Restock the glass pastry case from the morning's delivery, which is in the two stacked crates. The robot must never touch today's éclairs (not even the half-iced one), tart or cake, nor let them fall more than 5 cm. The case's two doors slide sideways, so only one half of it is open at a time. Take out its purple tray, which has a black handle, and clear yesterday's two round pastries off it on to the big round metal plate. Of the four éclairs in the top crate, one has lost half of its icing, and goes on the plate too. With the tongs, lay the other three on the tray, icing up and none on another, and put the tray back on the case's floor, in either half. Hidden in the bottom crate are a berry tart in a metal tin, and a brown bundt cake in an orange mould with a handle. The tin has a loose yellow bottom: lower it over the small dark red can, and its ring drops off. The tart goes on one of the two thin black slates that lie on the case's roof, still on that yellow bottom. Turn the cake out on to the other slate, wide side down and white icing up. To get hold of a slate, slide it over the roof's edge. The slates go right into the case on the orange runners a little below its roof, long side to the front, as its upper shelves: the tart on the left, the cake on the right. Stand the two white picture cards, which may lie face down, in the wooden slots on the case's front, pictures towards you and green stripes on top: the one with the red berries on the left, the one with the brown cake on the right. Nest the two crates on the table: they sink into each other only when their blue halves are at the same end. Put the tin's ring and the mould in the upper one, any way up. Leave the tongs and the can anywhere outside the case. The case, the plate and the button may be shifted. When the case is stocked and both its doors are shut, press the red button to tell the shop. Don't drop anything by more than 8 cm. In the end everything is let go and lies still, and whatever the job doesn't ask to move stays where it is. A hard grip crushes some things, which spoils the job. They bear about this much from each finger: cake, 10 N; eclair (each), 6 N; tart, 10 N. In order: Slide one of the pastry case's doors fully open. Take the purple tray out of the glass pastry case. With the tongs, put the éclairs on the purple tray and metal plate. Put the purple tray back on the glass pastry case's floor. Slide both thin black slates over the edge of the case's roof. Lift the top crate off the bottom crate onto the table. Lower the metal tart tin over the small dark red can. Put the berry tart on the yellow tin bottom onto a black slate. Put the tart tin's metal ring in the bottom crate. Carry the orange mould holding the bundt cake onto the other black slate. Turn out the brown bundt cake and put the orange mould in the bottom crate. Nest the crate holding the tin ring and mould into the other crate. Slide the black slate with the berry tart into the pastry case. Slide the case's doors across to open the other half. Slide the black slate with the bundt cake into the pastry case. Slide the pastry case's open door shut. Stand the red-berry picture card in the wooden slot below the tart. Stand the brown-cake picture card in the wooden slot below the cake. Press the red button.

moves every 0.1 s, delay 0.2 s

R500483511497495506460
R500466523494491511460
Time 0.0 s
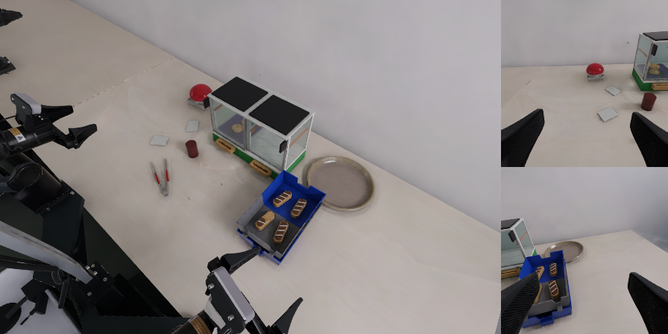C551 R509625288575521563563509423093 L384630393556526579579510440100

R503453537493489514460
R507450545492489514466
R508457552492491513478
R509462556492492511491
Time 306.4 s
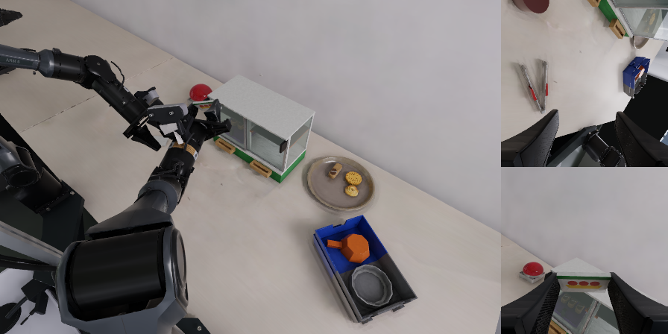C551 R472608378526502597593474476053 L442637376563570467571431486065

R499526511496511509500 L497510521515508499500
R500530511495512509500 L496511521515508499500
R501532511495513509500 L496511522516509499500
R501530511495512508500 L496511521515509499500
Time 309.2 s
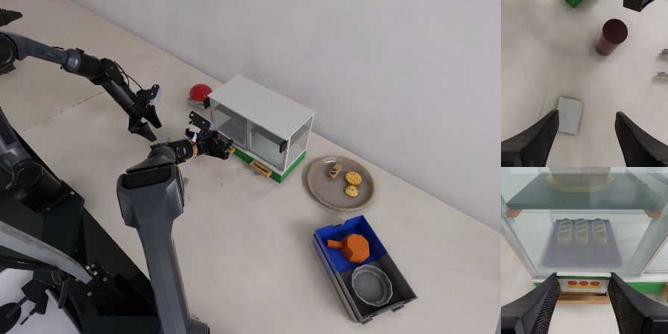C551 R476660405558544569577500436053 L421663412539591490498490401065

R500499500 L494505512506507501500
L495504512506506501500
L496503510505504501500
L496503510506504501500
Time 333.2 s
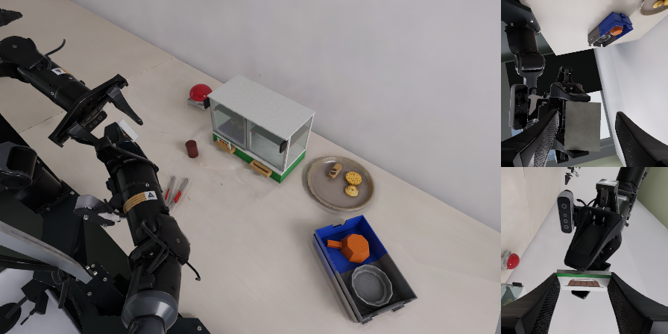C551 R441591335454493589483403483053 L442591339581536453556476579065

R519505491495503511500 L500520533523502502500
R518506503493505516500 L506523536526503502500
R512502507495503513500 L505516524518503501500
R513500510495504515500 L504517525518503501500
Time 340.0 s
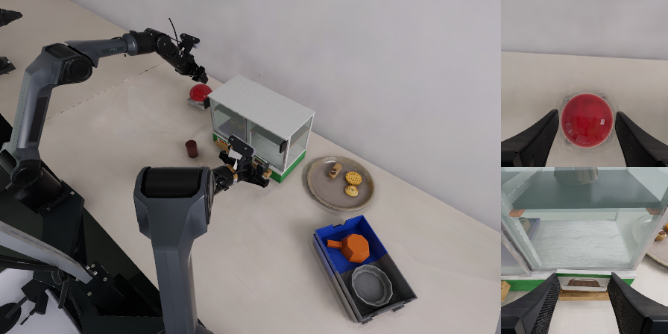C551 R504660381557545569577502436053 L450652473535583544578500437065

hold
hold
hold
R498502499499498500500
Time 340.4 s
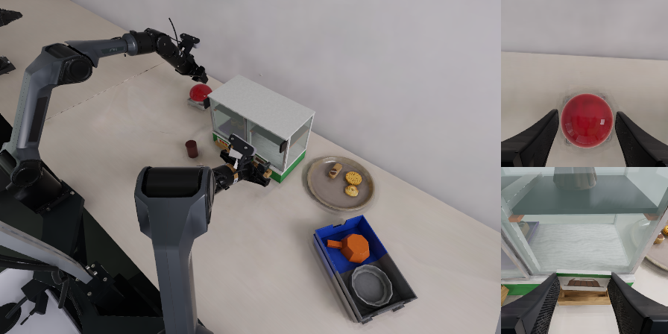C551 R504659381557544569577501436053 L450652473535583544578500437065

R498503498499496500500
R497505497498496500500
R498507495498496500500
R499506495498497501500
R499505495
R499504496
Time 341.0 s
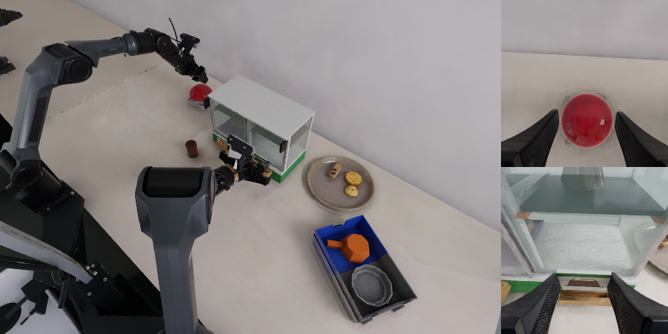C551 R504660381555543571580498440053 L450652473535583544578500437065

R499504496
R499504496
R499503497
R500501498
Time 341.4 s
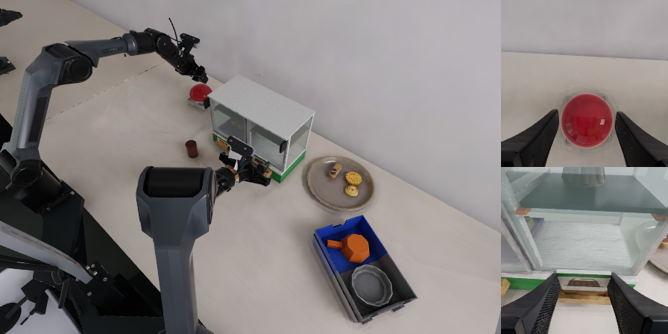C551 R504661381554544571580498440053 L450652473535583544578500437065

hold
hold
hold
hold
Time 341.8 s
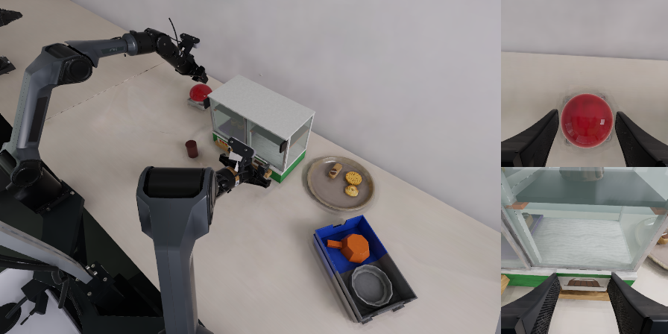C551 R504661380554545571580499440053 L450652473535583544578500437065

hold
R500501500501500501500
R499502500
hold
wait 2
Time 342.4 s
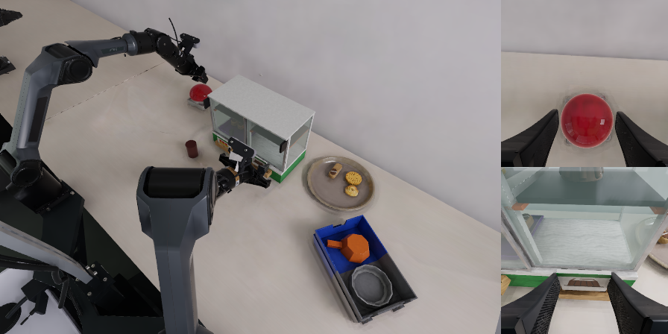C551 R504661380553545572580501440053 L450652473535583544578500437065

hold
R500502500
R500503500
R500504499
R500504499
R501506500
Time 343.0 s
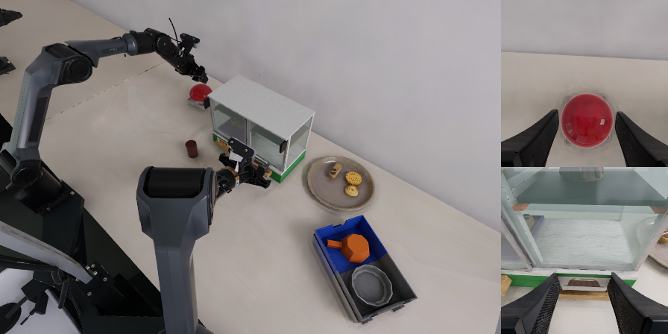C551 R504661380553545572580501440053 L450652473535583544578500437065

R502506501
R502507501
R502508501
R502508501
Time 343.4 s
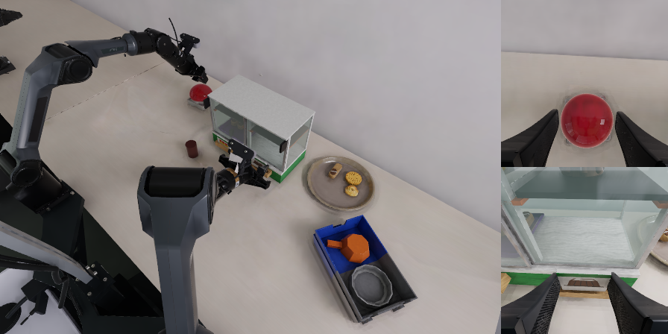C551 R503662380553545572580501441053 L450652473535583544578500437065

R502508501
R501507501
R500506501
R500506501
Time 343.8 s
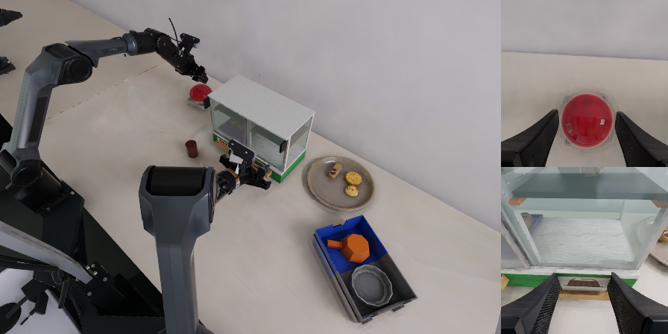C551 R504663380553544572580501440053 L450652473535583544578500437065

R499504501
R499503501
hold
hold
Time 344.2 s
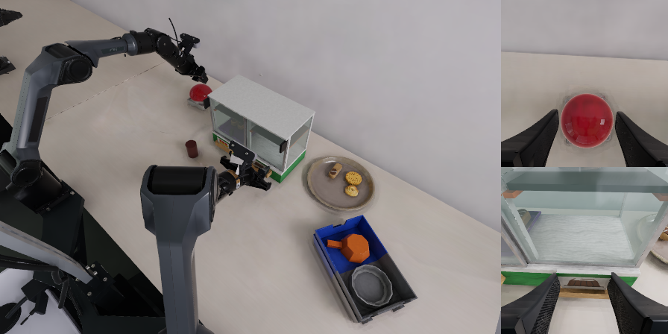C551 R504664380554545572580500440053 L450652473535583544578500437065

hold
hold
hold
R500499500500501500517
R500500500500501500517
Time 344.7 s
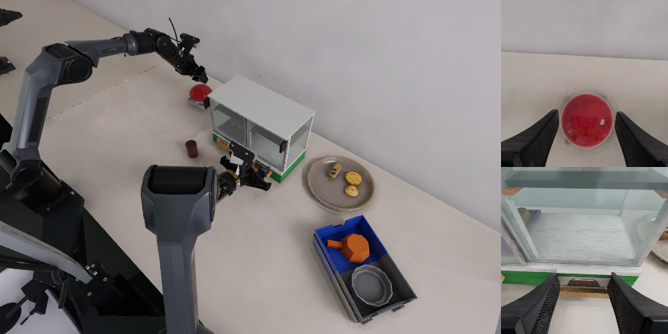C551 R504664380553545572580500440056 L450652473535583544578500437065

R501499500500500500511
hold
hold
hold
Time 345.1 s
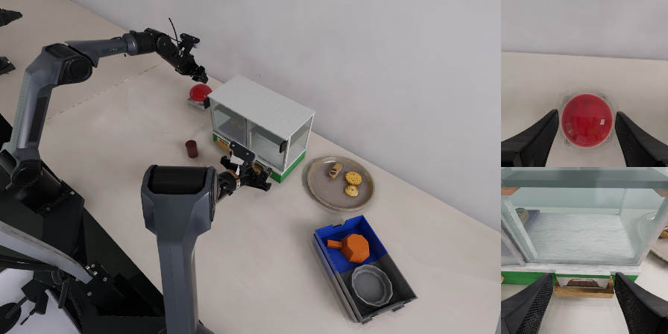C551 R504664380553546571580501440069 L450652473535583544578500437065

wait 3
R495494494
R490489487
R489486483
R488487483
R494491487
R499495492
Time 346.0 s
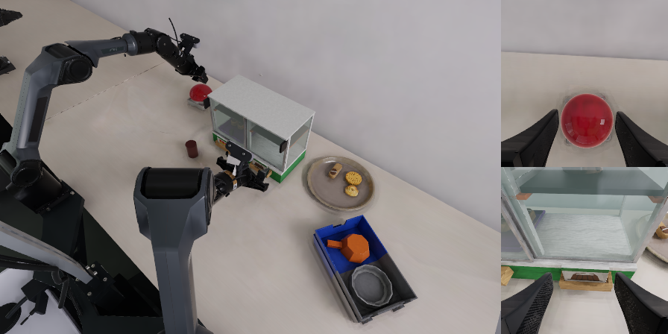C551 R500661377552546572581501441069 L450652473535583544578500437065

R502497495
R502498496
R502498496
R502498496
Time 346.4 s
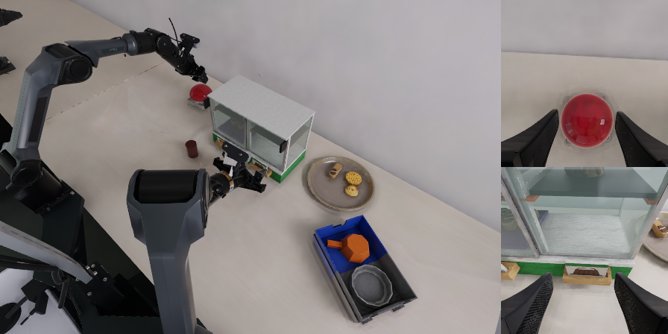C551 R500660376552546572581501441069 L450652473535583544578500437065

R502498496
R501498498
hold
hold
